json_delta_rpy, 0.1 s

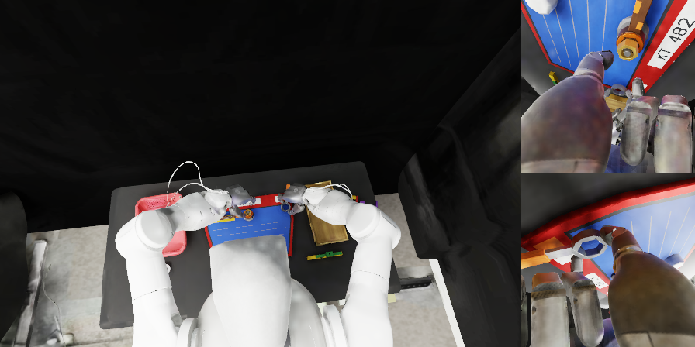R 486 -149 36, -6 15 -99, -90 -44 -2, 41, tips -52 -70 198, -49 -121 198, -26 -77 96, -8 -80 90, 10 -87 79. L 470 27 99, -10 -13 -99, 84 -55 -1, 42, tips -50 70 195, -48 120 196, -25 79 99, -6 81 93, 14 87 83. Camera 62 -8 1295, 43 -3 -90, -9 -100 -1

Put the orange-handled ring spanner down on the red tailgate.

{"right": {"position": {"x": 0.9, "y": 0.1, "z": -1.1}, "grip": 0.00}, "left": {"grip": 0.46}}
